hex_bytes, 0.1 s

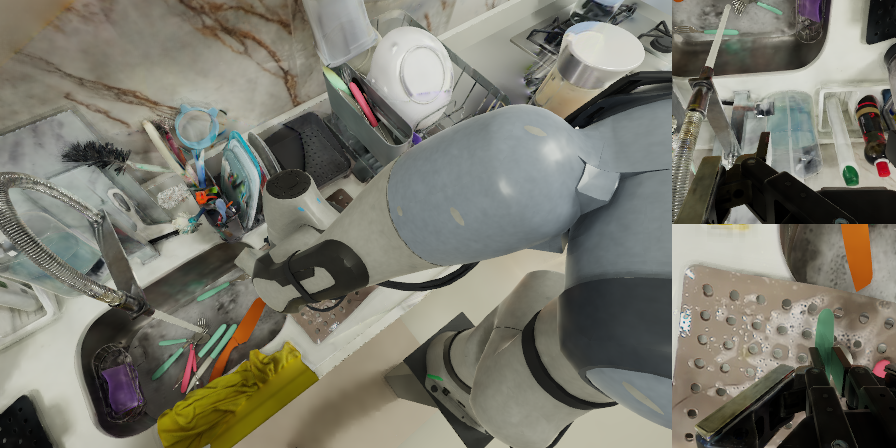R -99 743 221, -8 99 -14, -80 2 59, 13. L -450 420 -57, -29 88 38, -83 -3 -56, 88. Camera 1014, 0 90 44, 100 0 0

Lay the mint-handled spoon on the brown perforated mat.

78C7EE86A80F7FA894FEF80080080080080080000D
